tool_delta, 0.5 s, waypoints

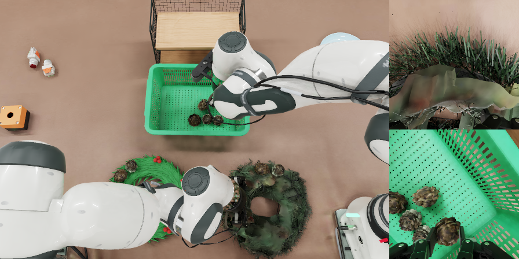R 75 981 485, 0 100 5, 63 -4 77, 37. L 149 1014 132, 45 90 -1, 3 0 100, 89. Camera 1051, -2 93 36, 100 2 0

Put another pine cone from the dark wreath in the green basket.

R501492531504497499515 L517501509500504500499
